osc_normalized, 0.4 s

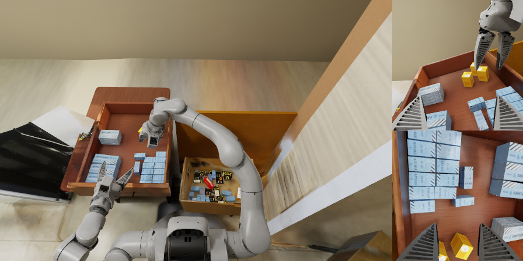R 494 225 177, 13 33 -94, -6 94 32, 69. L 328 333 226, 93 0 -38, -11 -96 -26, 119. Camera -89 -10 1136, 57 -2 -82, 0 -100 2

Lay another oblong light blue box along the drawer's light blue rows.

done
